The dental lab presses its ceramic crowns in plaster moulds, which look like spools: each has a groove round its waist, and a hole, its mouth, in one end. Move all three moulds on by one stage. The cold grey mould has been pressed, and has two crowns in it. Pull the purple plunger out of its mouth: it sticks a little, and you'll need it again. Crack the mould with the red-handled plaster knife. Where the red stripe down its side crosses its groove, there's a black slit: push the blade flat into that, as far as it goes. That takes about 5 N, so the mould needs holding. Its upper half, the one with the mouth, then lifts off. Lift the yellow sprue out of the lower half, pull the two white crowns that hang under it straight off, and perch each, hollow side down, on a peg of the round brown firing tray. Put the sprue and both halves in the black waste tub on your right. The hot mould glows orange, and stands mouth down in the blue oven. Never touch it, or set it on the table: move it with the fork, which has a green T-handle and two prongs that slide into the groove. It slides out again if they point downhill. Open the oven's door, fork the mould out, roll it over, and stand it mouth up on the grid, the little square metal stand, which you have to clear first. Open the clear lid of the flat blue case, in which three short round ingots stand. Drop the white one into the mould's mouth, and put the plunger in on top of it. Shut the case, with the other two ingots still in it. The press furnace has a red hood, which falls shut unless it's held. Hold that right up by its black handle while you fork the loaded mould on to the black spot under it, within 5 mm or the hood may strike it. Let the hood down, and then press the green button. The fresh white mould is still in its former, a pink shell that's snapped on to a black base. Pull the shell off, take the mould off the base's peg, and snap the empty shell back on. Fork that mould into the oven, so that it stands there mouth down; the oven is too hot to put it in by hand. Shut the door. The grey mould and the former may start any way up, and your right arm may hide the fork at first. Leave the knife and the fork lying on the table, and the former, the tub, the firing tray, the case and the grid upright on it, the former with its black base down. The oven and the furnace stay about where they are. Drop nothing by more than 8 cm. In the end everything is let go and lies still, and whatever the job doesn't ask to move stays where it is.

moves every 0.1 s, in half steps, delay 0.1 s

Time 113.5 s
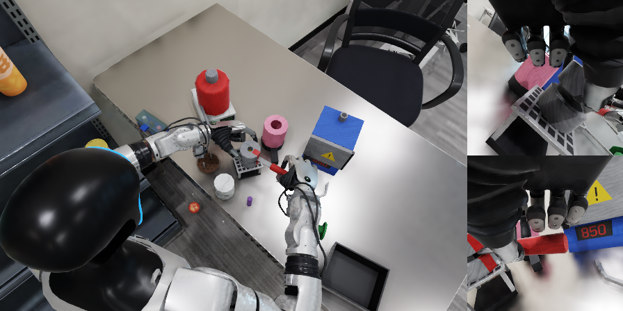C563 R531675325438570535455505411016e529651245 L510674340562550440572492568047e433650312

R479498506502494501490 L504494493
R475498508502492501490 L507494489499504498490
R475498508502492501490 L507494489
R477498507503492503490 L507492489
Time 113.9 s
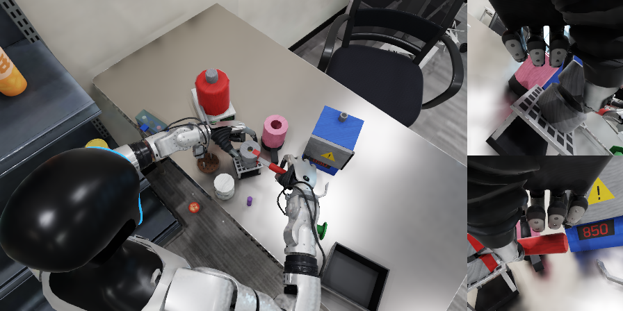C563 R530675325438570535455505411016e529651245 L510674340562550440572492569047e433650312

R479498506503494503490 L507494489
R481498506503494503490 L508494491
R483498505502494501490 L506494492
R483498505502494501490 L506494492
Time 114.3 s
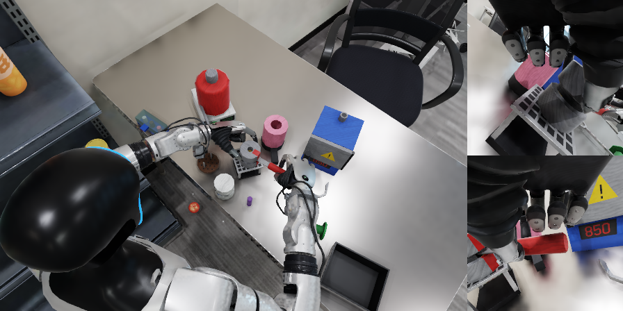C563 R530675325438570535456505410016e529651245 L510674339562550439573492568047e433650312

R482498503502494501490 L508492491
R482498503502494501490 L508494491
R482498503502494501490 L506494492
R482498503502494501490 L506494492
R488500502502496501490 L502496499500500500490
R496500499500498500490 L497500505501496502490
R506502492 L497500505
R513502488500500500490
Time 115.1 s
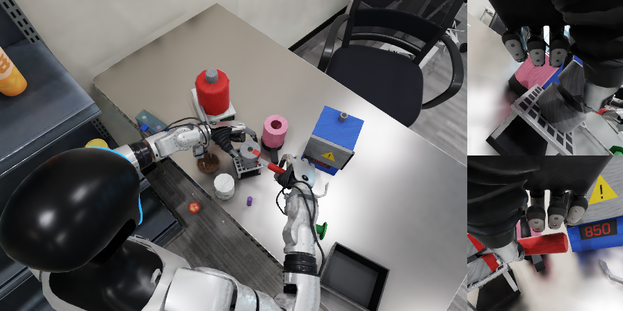C563 R530675325438570535456505410016e529651245 L510674339562550440572493569047e433650312

R517502486
R521502487
R521502487
R521502487
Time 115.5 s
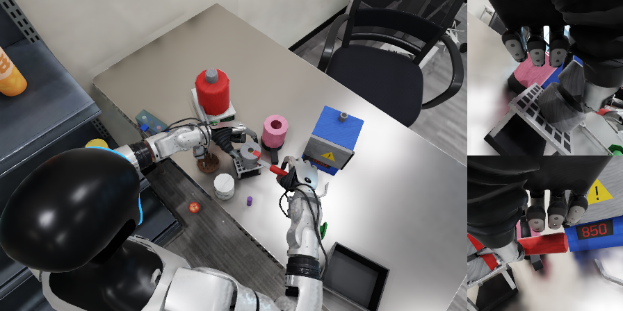C563 R532675323437570534457506410016e529650244 L510674339562550439573493568047e433650312

R521502487
R521502487
R520502490
R517502493
